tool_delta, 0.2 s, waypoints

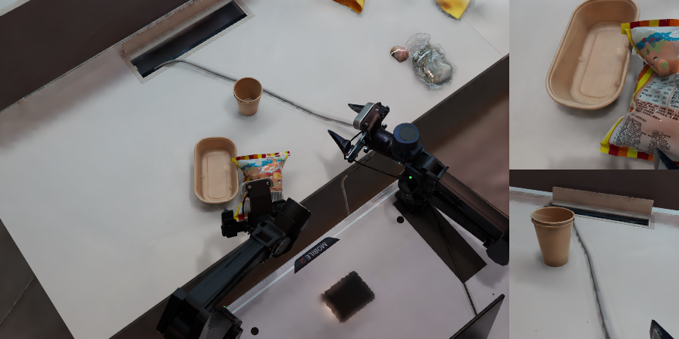R 222 1420 765, -78 15 61, 61 -7 79, 88. L -26 1402 521, -43 63 65, 90 29 32, 88. Camera 1550, 0 91 40, 100 0 0

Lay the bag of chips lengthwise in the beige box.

L506563493499485515500
